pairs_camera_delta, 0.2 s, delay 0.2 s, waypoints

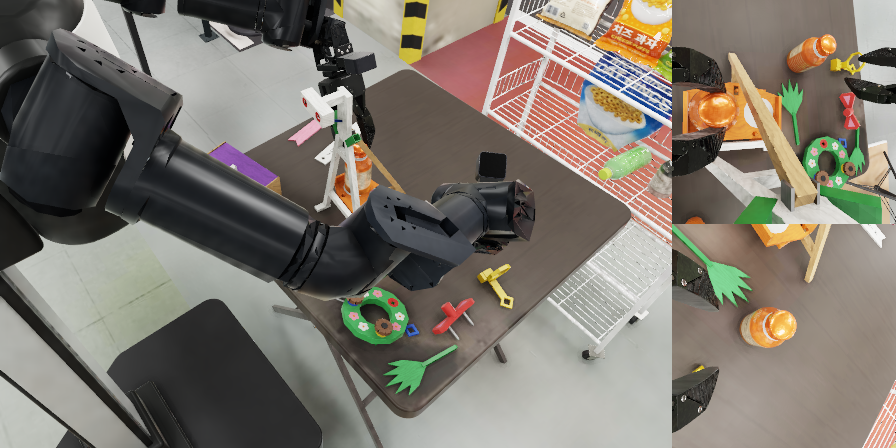R 271 30 1078, 8 15 98, 99 11 -10, 61. L 50 -162 1142, 27 88 40, -86 41 -31, 38. Camera 820, 0 -63 -78

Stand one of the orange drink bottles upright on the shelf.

R: position x=+0 y=-1 z=+0 rotation rx=-0.2 ry=-0.5 rz=-0.4 grip=+1 | L: position x=+0 y=+0 z=+0 rotation rx=+0.0 ry=-0.2 rz=+0.1 grip=+19
